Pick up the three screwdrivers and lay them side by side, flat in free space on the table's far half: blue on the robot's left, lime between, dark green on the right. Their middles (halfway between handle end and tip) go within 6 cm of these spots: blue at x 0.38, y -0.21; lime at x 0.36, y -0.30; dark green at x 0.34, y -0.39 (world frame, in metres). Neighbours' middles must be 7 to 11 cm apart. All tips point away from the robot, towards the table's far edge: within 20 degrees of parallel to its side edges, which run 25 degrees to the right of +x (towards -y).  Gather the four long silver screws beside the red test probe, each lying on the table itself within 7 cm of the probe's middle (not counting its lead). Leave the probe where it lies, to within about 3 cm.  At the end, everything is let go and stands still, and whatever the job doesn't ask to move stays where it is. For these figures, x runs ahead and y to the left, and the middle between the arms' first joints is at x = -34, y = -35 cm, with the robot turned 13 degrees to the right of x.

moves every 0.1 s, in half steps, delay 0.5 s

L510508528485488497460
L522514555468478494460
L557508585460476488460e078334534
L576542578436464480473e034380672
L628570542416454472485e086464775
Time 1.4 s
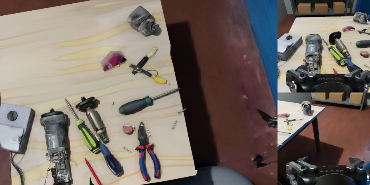C576 R602788318449560562579504561103e649744181 L447785258488557581599503513104e511747127

L668592494393446467494e105454878
L683610428378452471500e124370919
L677630355361458479500e163294939
L598644294357464500500e233272861
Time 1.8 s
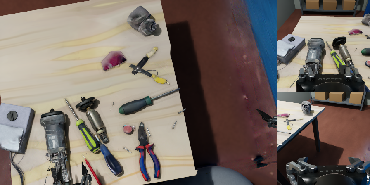C576 R602788318449560562579504561103e649744181 L448781270481561577597500524059e487742127

L523646262363468516500e298272779
L470632264380472527500e354290703
L430604288401472531500e401324638
L415568333428476530500e440366582
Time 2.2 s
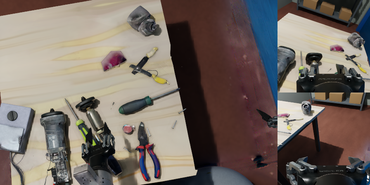C576 R602788318449560562579504561103e649744181 L472775297492561579591471531048e452746153

L429530399459484523500e469418540
L471502479492496509500
hold
hold
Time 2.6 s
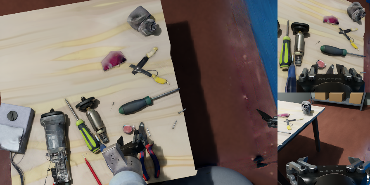C576 R602788318449560562579504561103e649744181 L489787286495586551588479543048e429733184

hold
hold
L489526495508502505500
L476552489518502512500
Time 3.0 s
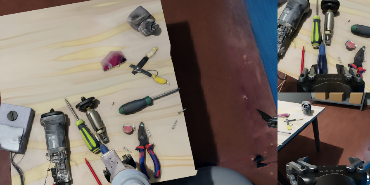C576 R602788318449560562579504561103e649744181 L480793269481594528585501553048e422718193

L483572482507502507500
L492572495
L486552510
L488538507
L496520502499500502460
